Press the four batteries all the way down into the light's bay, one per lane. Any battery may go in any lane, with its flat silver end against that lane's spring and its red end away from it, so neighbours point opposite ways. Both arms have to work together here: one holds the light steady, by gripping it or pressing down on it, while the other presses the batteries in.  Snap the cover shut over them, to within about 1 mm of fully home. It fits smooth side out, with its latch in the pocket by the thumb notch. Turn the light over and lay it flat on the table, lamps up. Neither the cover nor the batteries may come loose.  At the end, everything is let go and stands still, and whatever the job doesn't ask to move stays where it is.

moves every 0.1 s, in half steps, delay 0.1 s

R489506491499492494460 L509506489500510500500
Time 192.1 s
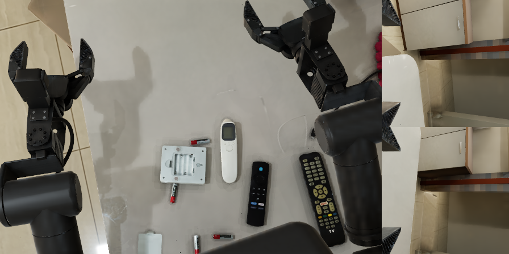C577 R538716370463525590593500538108e584715232 L432717346495525597600503505108e449715202

R478510482499484488460 L518514480498518502500
R452524458500466474460e586478517 L530534453494538504500e419478447
R430534438499450464473e609466529 L551544433494558504500e398466434
R421542418498438454489 L553562415491570509500
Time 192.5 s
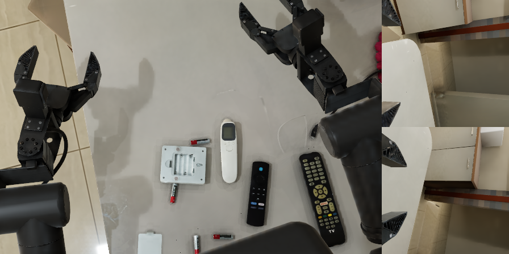C577 R531719364451530582584489554068e593712235 L439720340516525595598503482108e440713196

R414542411498434452495 L560568409489574509500
R419538403500432454500 L560570407491576509500
R423538396500432454500 L564568408491576509500
R432538387500432456500 L561566410491576509500
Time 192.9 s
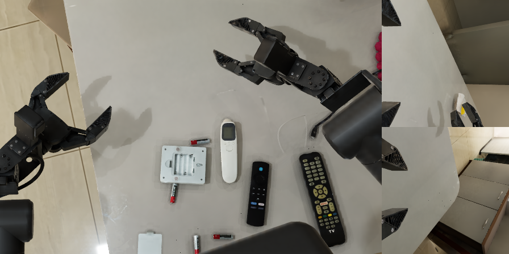C577 R514729345432552552542469585061e610702246 L454732321563532571573505432108e423704191

R438532383500430458500 L561560412493576509500
R449532378503432460500 L561562414491576507500
R455528375503432462500 L563560414491576507500
R463526369503432464500 L568556432495564506500
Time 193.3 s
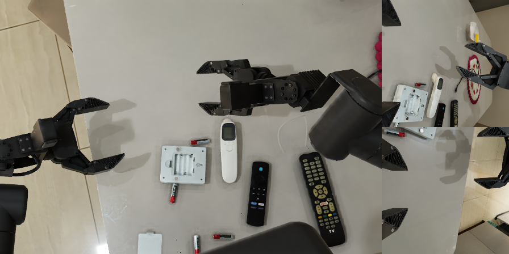C577 R503736319434573517486465593061e615692260 L468745300589540523524503403108e418701202

R469522370503434466500 L578552445496554504500
R476522366503434466500 L564536468498530500500
R478520365505434469500 L545520492500508500500
R486518363508432471500 L522510498
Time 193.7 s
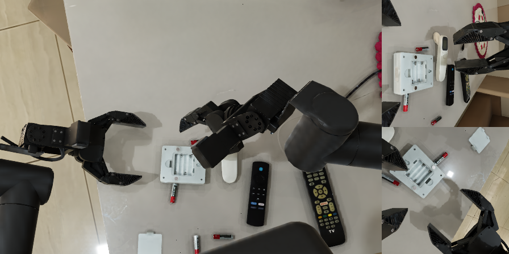C577 R498742292453588491437474573061e609687271 L480754291590542494493501400108e422703213

R494518360507430469500 L512502497
R500516361510428471500 L504500500e492494505
R504514363510426473500 Le491492507
R511524375510434477500 L496502498
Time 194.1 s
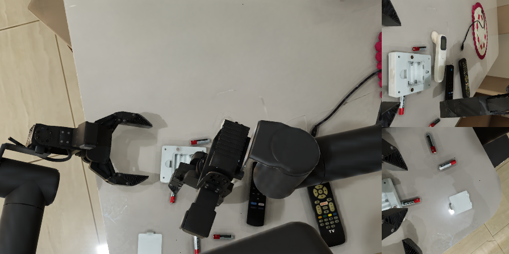C577 R499746260486597479403491525061e595687280 L483755290591542494493501400108e423704213

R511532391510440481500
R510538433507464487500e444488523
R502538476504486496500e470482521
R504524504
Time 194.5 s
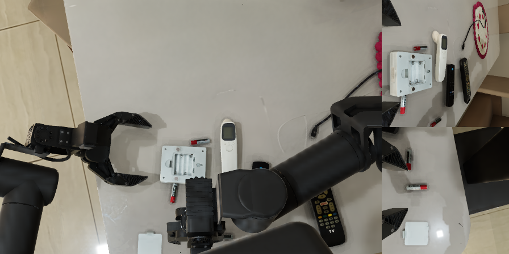C577 R500752246499598481400499498061e583687283 L482755290590542494493501400108e422703213

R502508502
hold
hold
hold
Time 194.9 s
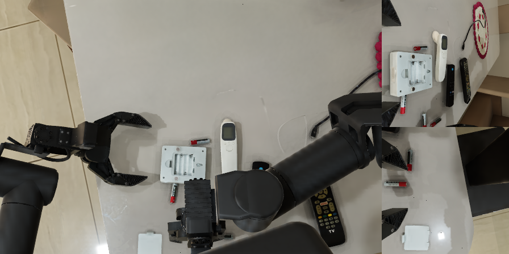C577 R500754246500598482400500497061e583686284 L482755290590542494493501400108e422703213

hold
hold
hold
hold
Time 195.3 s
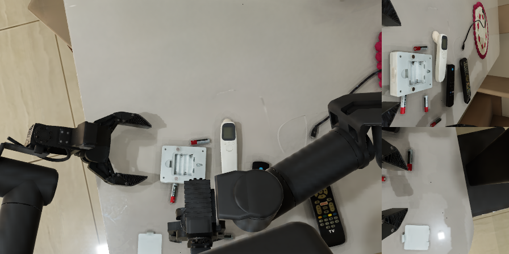C577 R500754246500598482400500497061e582686284 L482755290590542494493501400108e422703213

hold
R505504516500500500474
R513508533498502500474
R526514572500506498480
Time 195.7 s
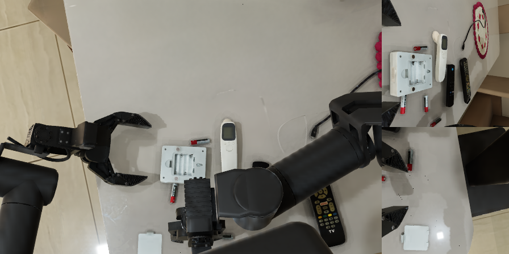C577 R501754247500598482400499496048e584685285 L482755290590542494493501400108e422703213

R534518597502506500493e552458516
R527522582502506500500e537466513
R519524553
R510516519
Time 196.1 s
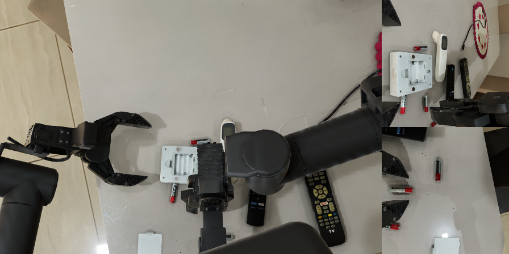C577 R506759262499598481400499499036e591679287 L482755290590542494493501400108e422703213

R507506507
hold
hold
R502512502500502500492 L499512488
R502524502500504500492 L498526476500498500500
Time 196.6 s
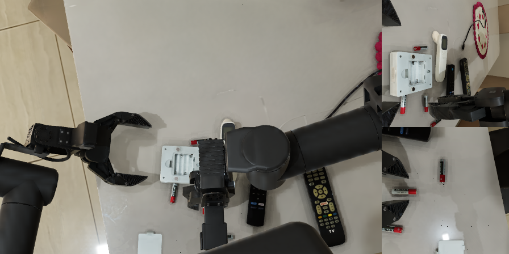C577 R506760263499598482400499500034e592680287 L482755290591542494493502400108e422703212

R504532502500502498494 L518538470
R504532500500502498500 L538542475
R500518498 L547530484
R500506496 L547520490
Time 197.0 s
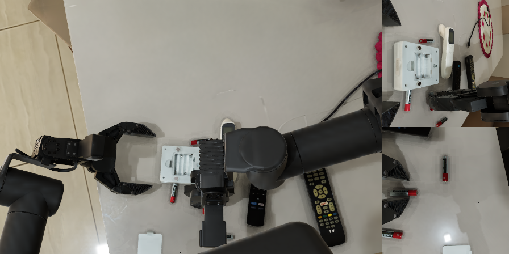C577 R507765264500598482400500501028e592681286 L486762286590543495494501400108e423704210

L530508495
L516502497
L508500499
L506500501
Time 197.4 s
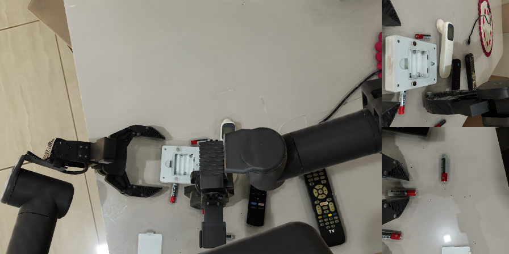C577 R507766264500598482400500501028e591681286 L490764285590543495494501400108e425706210

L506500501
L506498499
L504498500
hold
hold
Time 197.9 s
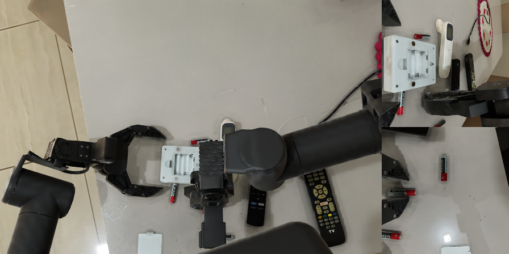C577 R507766264500598482400500501028e591681286 L490764285590542495494501400108e426706210

hold
hold
R500500500500500500472 L500500500498500498460
R500500500500500500472 L500500500498500498460
R500500500500500500482 L500500502500500500460
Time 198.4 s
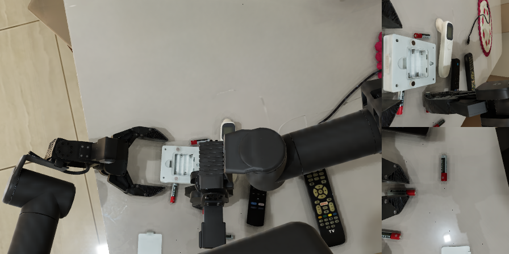C577 R507766264500598482400500501014e591681286 L490764285591542494494500400095e426706210

R500500500500500500492 L500498502500500500460
R500500500500500500492 L500498502500500500460
R500500500500500500492 L500498500500500500460
L500500500500500500460
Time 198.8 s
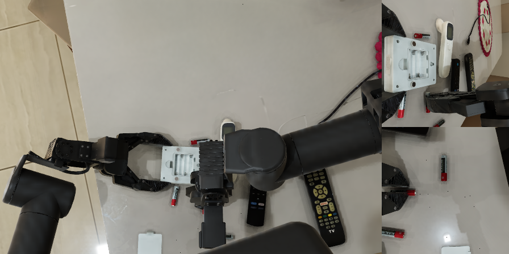C577 R507766264500598482400500501009e591681286 L490764285591542494494500400081e426706210

R500482500
R500464500 L500500500
R484448521504500502492 L496494502
R472442543510502501492 L490490505
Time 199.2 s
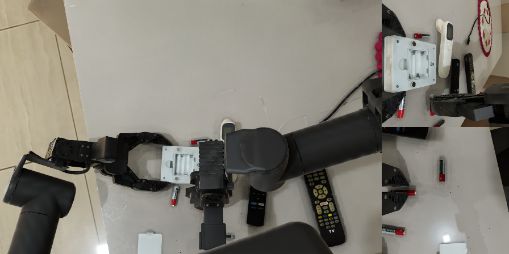C577 R506761264500598482400501501009e590680287 L491764285591542494494500400081e426706211

R442452577516504501492 L469492509
R420466599520502500492 L449496510
R420476599520504500492 L443502511
R429478584518504500492 L447506509
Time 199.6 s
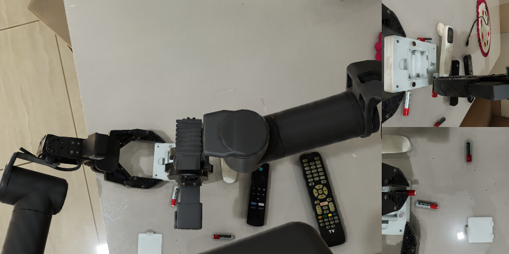C577 R495754279500600493400501504009e582676291 L485762287591541494494500400081e425705212

R460504548510502501492 L464508505
R482524522 L478508504
R498522504e492498501 L490506501
R500508498 L496506500
